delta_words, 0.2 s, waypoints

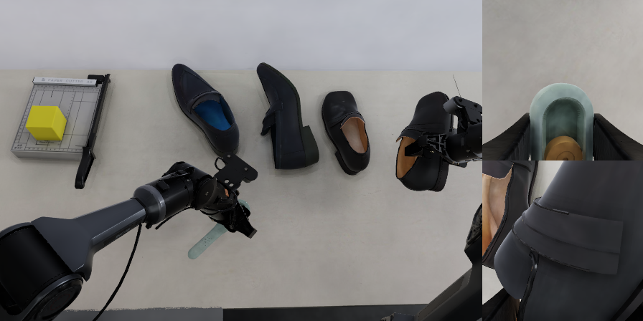R 434 733 413, -37 89 28, 92 38 0, 72. L 16 767 281, 35 93 14, 68 -15 -71, 42. Camera 859, 3 88 47, 100 -4 0

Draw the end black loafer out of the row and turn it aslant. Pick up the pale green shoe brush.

R left 13 up 9 near 20 tipaway 1 ccw 1 tipright 1 close 41 L left 29 up 6 away 2 tipaway 3 ccw 5 tipright 1 close 42
